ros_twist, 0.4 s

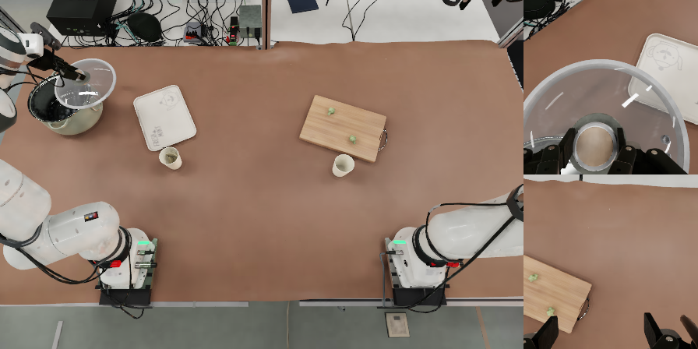R 616 -583 496, 9 -3 -100, 8 -100 4, 89. L 634 743 222, 31 -29 -91, -70 -72 0, 48. Camera -89 25 1037, 35 1 -94, 0 -100 -1

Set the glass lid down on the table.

right_twist: {linear: {x: 0.000, y: 0.000, z: 0.000}, angular: {x: 0.00, y: 0.00, z: 0.00}}
right_gripper: {position: 0.089}
left_twist: {linear: {x: 0.037, y: -0.277, z: -0.008}, angular: {x: 0.00, y: 0.01, z: 0.00}}
left_gripper: {position: 0.008}
